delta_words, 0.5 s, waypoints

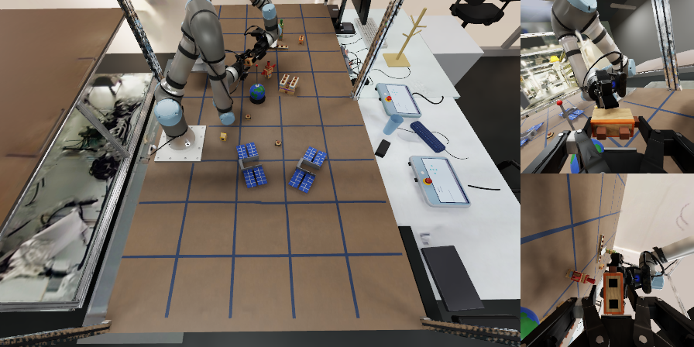R -84 807 1210, 43 20 88, -14 -95 29, 56. L -83 809 1221, -58 12 -81, -75 30 58, 75. Camera 991, -1 87 49, 100 1 0

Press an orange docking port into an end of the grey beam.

R left 4 up 2 near 8 close 1 L down 1 tipaway 0 close 40
